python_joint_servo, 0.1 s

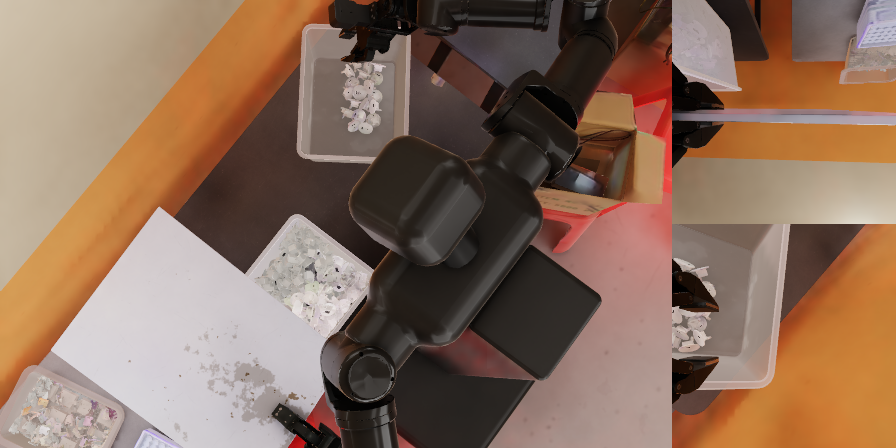R joints -6 -64 28 -113 -46 51 15, 413 -289 184, 37 35 -86, 67 -74 -1, 44. L joints 73 41 -14 -98 133 -16 -78, 58 381 188, 100 3 3, -3 0 100, 9. Camera 28 244 2018, 9 -12 -99, -79 -62 0
right.servo_j([-0.107, -1.114, 0.490, -1.975, -0.799, 0.882, 0.265])
right.gripper.move(0.044)
left.servo_j([1.267, 0.723, -0.245, -1.712, 2.313, -0.286, -1.354])
left.gripper.move(0.009)

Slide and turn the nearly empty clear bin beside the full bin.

right.servo_j([-0.105, -1.127, 0.466, -1.930, -0.807, 0.868, 0.272])
left.gripper.move(0.000)
